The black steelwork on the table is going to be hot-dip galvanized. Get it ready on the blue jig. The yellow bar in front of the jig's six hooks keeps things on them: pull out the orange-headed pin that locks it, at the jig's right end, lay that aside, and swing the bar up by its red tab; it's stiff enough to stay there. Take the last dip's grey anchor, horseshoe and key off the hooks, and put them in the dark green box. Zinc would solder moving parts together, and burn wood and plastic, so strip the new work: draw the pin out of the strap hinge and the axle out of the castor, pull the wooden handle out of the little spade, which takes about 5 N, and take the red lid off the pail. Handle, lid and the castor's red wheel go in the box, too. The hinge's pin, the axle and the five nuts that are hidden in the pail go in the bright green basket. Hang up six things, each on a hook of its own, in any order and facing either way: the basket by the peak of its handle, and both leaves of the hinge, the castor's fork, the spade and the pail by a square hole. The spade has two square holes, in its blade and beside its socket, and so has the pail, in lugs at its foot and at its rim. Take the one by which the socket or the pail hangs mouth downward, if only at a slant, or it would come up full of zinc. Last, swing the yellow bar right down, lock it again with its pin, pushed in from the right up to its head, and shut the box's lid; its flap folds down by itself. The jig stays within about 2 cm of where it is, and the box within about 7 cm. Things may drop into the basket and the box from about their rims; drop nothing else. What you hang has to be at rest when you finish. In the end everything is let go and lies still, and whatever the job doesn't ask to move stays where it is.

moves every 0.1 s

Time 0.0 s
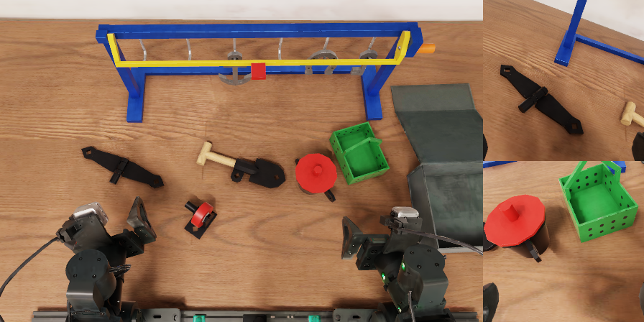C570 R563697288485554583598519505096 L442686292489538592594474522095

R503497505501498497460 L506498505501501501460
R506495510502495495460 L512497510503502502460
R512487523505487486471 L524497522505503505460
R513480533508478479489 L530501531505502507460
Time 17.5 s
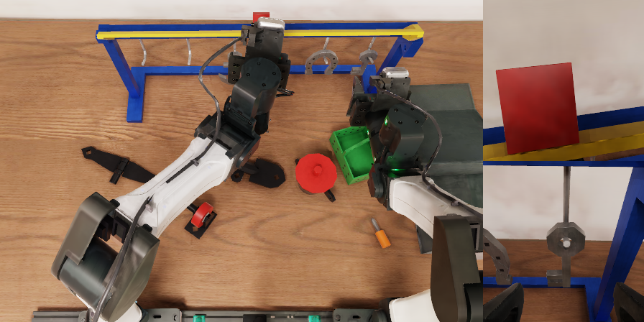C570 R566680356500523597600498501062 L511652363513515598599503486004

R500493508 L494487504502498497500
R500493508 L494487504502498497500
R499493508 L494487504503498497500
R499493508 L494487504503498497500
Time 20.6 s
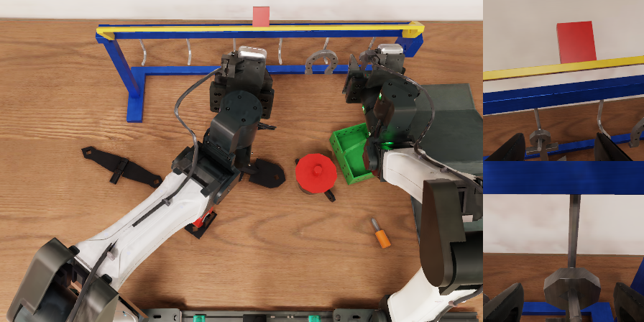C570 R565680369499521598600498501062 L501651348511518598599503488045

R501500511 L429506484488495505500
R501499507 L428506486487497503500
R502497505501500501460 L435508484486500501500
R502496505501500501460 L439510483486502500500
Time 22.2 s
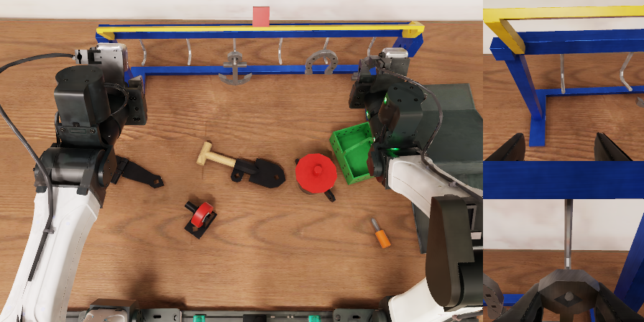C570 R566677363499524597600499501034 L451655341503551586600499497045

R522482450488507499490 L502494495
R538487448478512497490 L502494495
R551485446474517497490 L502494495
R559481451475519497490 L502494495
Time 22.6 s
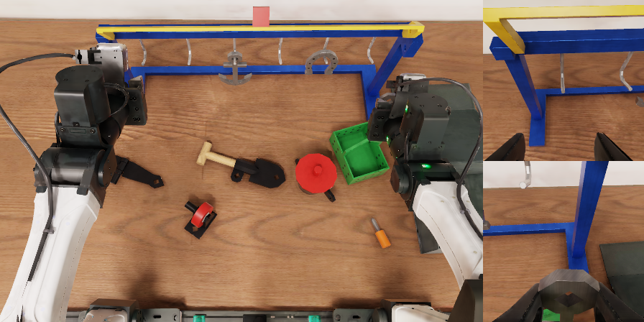C570 R574681344506554584600497495034 L451655341503551586600499497045

R559478456476519499490 L502493495
R559481457476518500490 L502494496
R557489457476517503490 L502497498
R555496458475516505490 L502499499
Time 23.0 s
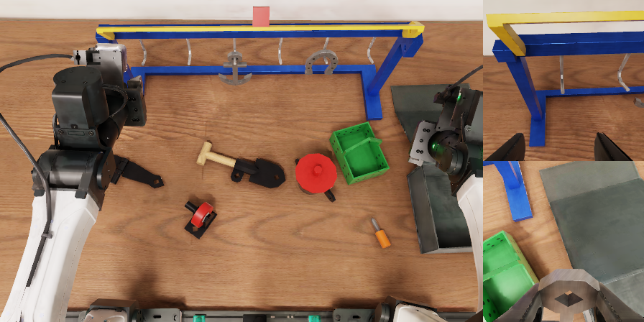C570 R595681323520585549596494472034 L451654340503550586600499497045

R553507459474513508490 L501499499
R551517458473512511490 L501499499
R547520460476510514490 L502499499
R544521462478508515490 L501499499
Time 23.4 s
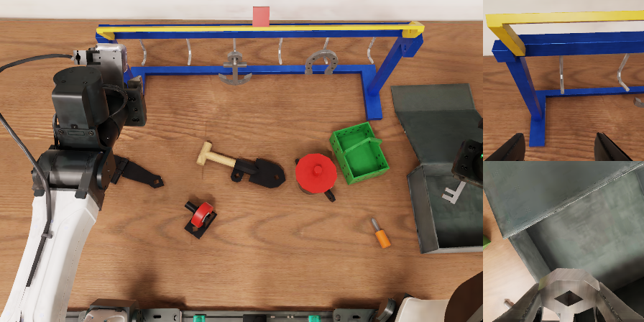C570 R611688305511599513590496456034 L451654340503550586600499497045

R534523472485505512490 L501499499
R526525481490502509490 L501499499
R512528492495499506490 L501499499
R505530498498497503490 L501499499
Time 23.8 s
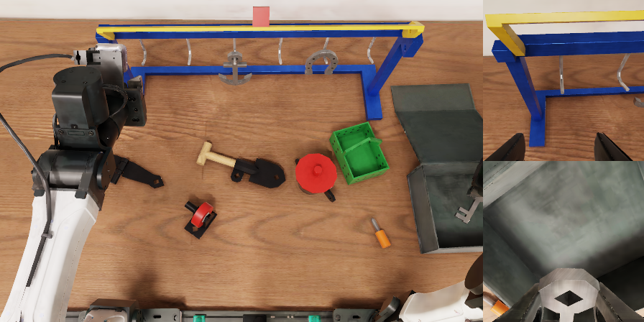C570 R619697299501600500587499450034 L451654340503550586600499497045

R500533500500497501490 L501499499
R496538494498498502490 L501499499
R494533493497498503490
R494526493497498503490
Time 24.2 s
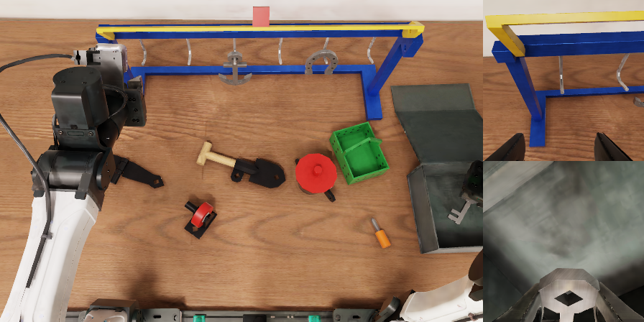C570 R620707300502600502587499451034 L451654340503550586600500496045

R495515494498498502490
R495509495498498502490
R496506495498498502490
R496506496498498502490
R496506496498498502490
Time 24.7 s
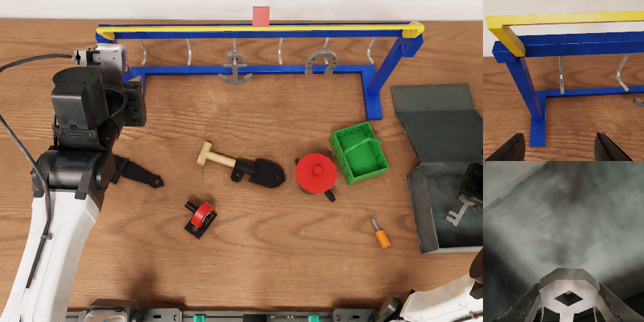C570 R620709300502600501587499451034 L451654340503550586600500496045

R496505496
R496505496
R496505496
R497505496
R497505496
R496505496
R496504496
R496504496
R497504496
R496504496
R496504496
R496504496
R497504496
R497504496
R497504496
R497504496
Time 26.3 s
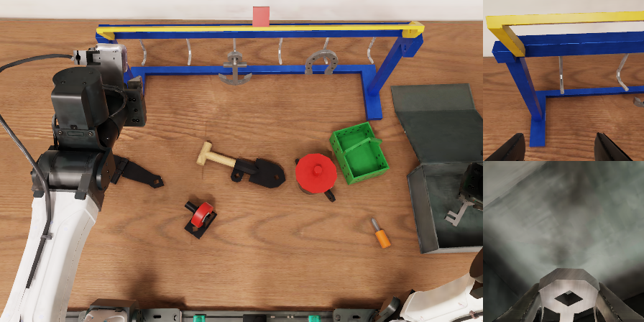C570 R620709300501600501588499452034 L451654340503550586600500496045

R497504496
R497504496
R498503497
R498502498
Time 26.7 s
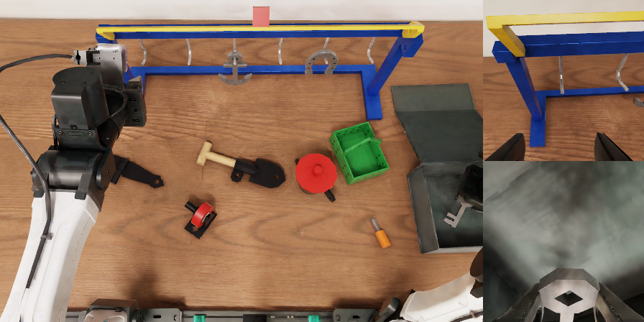C570 R619710299500600500588500453034 L451654340503550586600500496045

hold
hold
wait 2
R500499500500500500525
R500499500500500500525
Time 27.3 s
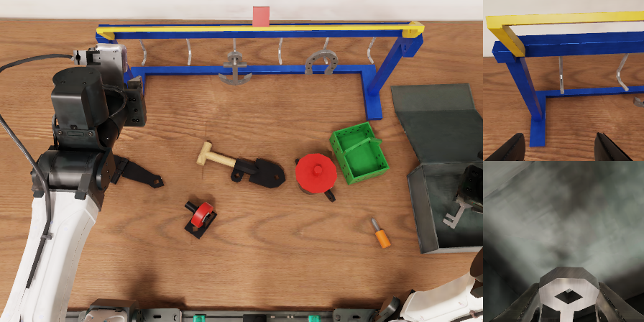C570 R619710299500600500588500453037 L451654340503550586600500496045

R500499500500500500521
hold
hold
hold
R501493501
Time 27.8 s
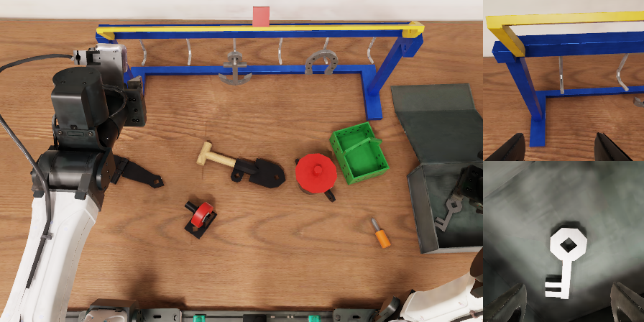C570 R619710299500600500588500453058 L451654340503550586600500496045

R502487500
R503469501501501499500
R507452505503501497500
R497444520511497490537
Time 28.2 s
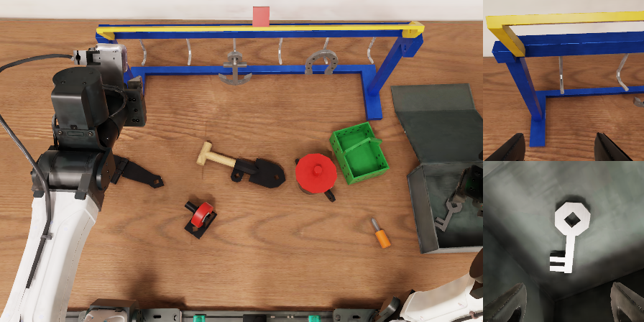C570 R617704297496600495588501453068 L451654340503550586600500496045

R484444530517493484537
R465452538521489480518
R453462540522488478500
R448473535523489480500
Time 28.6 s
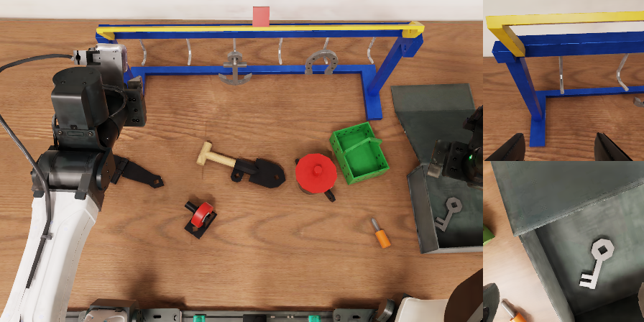C570 R607691309512598518594495467095 L451654340503550586600500496045

R449477532523491482500
R450478531526493484500
R450479532528494486500
R451481531529495489500
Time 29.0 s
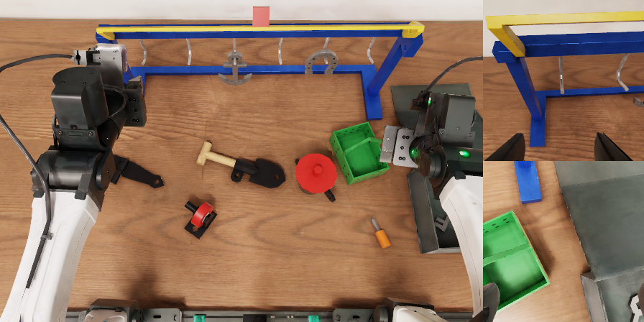C570 R583684325521582553598486484095 L451654340503550586600500496045

R451483531529495492500
R452487531530495496500
R451489531530495498500
R451494530529494502500
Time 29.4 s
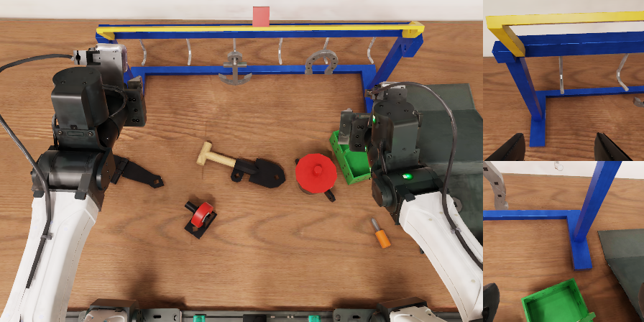C570 R563678339513553584599488492095 L451654340503550586600500496045

R450501531527494504500
R454511527523494506500
R456514525520493507500
R472515524512496505500
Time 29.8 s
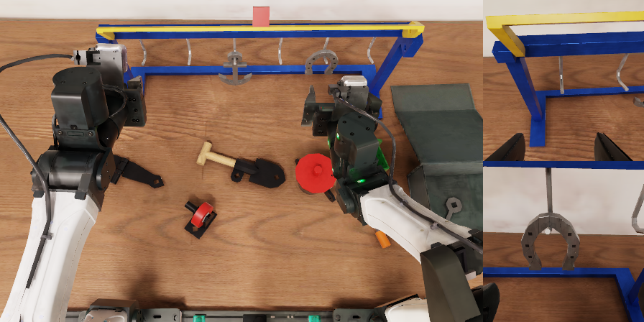C570 R546679351500525597600497501095 L451654340503550586600500496045

R484514524506498504500
R493506522503500503500
R494492522505500503500
R496485516505500503500
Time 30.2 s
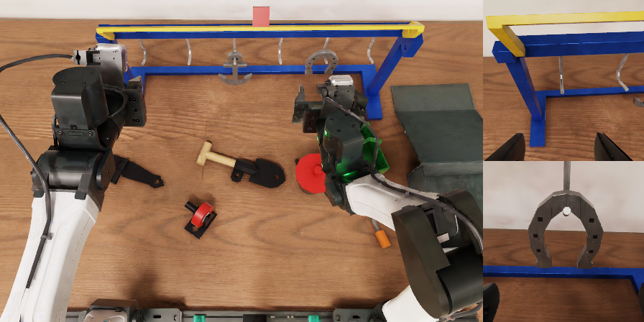C570 R543685355499525597600497502095 L451654340503550586600500496045

R497485511505500503500
R499487508504501503500
R500488508504501502500
R500488508504501502500
R500487508504501502500
R500487508504501503500
R500487508504502503500
R500487507504502502500
R500487507504502502500
R500487507504501502500
R500487507504501503500
R500487507504501503500
R500487507504501502500
R501487507504502502500
R500487507504502502500
R500487507504502502500
R500487507504501503500
R500487507504501503500
R500487507504501502500
R500487507504502502500
R501487507504502502500
R500487507504502502500
R500487507504501503500
R500487507504501503500
R500487507504501503500
R500487507504502502500
